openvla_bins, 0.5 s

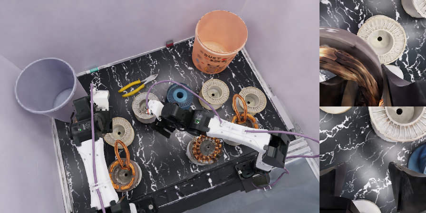R 8 73 919, -63 2 78, 35 -88 31, 67. L -221 73 841, 0 -13 99, 100 2 0, 34. Camera 1045, 0 -31 -95

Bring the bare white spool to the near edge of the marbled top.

97 114 144 129 123 123 218 120 131 125 129 126 123 0
